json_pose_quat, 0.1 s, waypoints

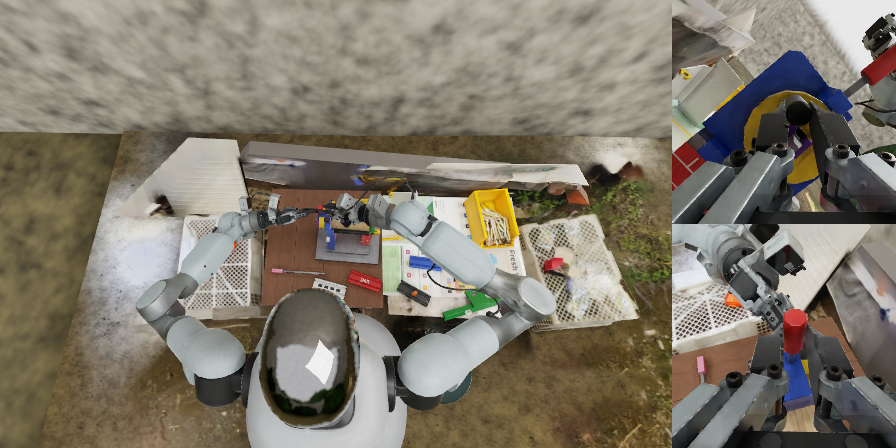R 459 25 340, 28 82 -50, 95 -32 1, 13. L 482 57 262, 13 -98 17, -64 4 77, 14. Camera 63 -34 1337, 33 1 -94, 3 -100 0
{"right": {"position": [0.459, 0.025, 0.340], "rotation": [0.288, -0.704, -0.505, -0.407], "gripper": 0.013}, "left": {"position": [0.482, 0.057, 0.262], "rotation": [0.701, 0.622, -0.173, 0.303], "gripper": 0.014}}

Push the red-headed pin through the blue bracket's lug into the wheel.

{"right": {"position": [0.459, 0.024, 0.332], "rotation": [0.293, -0.702, -0.506, -0.406], "gripper": 0.000}, "left": {"rotation": [0.701, 0.621, -0.172, 0.306], "gripper": 0.000}}
